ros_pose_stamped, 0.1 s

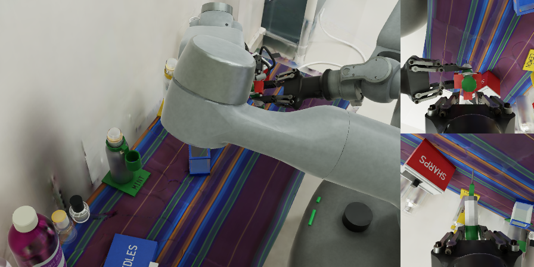R 417 -144 152, 88 13 -45, -31 88 -37, 25. L 431 -153 194, -7 -57 -82, 94 23 -25, 29. Camera 141 676 1068, 29 -55 -78, -89 -46 0
right_pose: {position: {x: 0.4171, y: -0.1443, z: 0.1517}, orientation: {x: -0.237, y: 0.818, z: -0.073, w: 0.519}}
right_gripper: {position: 0.0249}
left_pose: {position: {x: 0.4309, y: -0.1532, z: 0.1941}, orientation: {x: 0.561, y: 0.770, z: -0.267, w: 0.146}}
left_gripper: {position: 0.0289}

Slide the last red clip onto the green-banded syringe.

right_pose: {position: {x: 0.4170, y: -0.1443, z: 0.1517}, orientation: {x: -0.237, y: 0.818, z: -0.073, w: 0.519}}
right_gripper: {position: 0.0000}
left_pose: {position: {x: 0.4312, y: -0.1524, z: 0.1976}, orientation: {x: 0.560, y: 0.770, z: -0.267, w: 0.146}}
left_gripper: {position: 0.0299}
